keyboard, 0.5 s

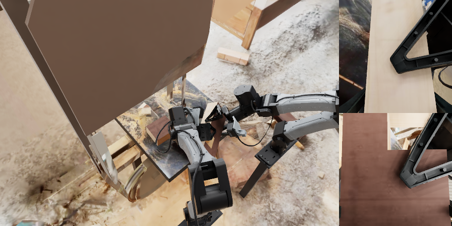R 181 888 568, -83 51 -23, -55 -81 20, 90. L 151 879 542, 66 60 45, 75 -60 -28, 60. Camera 1015, 0 81 59, 100 0 0

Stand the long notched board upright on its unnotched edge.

R> x36 L> d2 r1 x51
